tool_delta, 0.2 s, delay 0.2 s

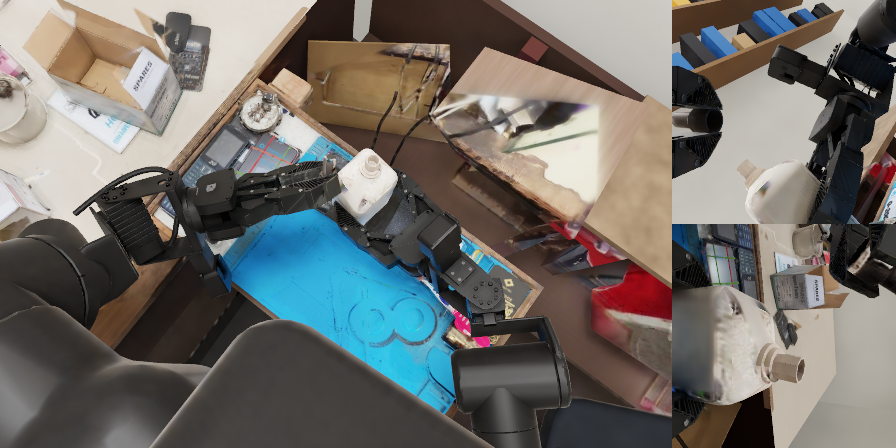R 35 758 196, -64 35 69, 74 1 68, 74. L -8 616 167, 97 -6 22, -11 70 71, 23. Camera 870, 0 98 18, 100 0 0

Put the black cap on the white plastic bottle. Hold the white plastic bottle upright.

R507501499500501499459 L489506526507498534477
